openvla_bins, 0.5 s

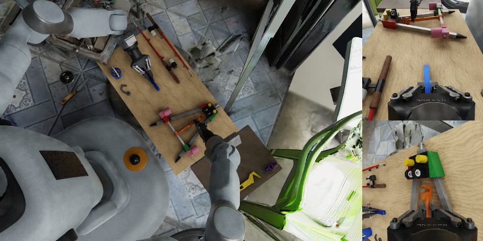R 62 6 1275, -34 -44 83, 33 77 55, 9. L -133 -180 1320, 44 73 52, -80 58 -14, 12. Camera 1424, 0 -21 -98

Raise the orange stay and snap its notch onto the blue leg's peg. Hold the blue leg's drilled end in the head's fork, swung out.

130 128 111 154 160 121 0 136 127 102 128 119 118 0
